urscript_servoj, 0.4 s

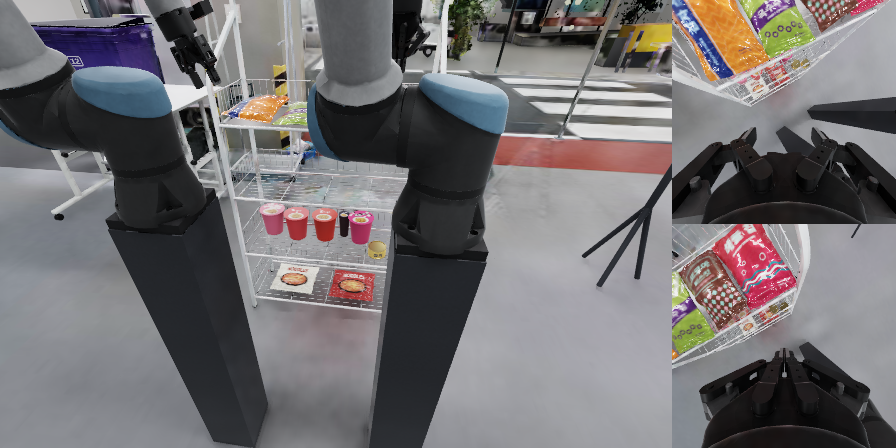R joints -189 -113 132 -116 -90 21, 352 -173 207, 12 -2 -99, -50 -86 -4, 1. L joints -183 -107 137 -124 -107 28, 338 296 162, 7 -30 -95, -53 -82 22, 85. Camera -466 -144 323, 82 12 -57, 14 -99 0
servoj([-3.3054, -1.9722, 2.2976, -2.0187, -1.5752, 0.3698]) # right
rq_move(251) # right
servoj([-3.1858, -1.8658, 2.3836, -2.1710, -1.8735, 0.4938]) # left
rq_move(0) # left

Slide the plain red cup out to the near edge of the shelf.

servoj([-3.2681, -1.9395, 2.3476, -2.1190, -1.5708, 0.3739]) # right
rq_move(254) # right
servoj([-3.1219, -1.7839, 2.4333, -2.2976, -1.9316, 0.5260]) # left
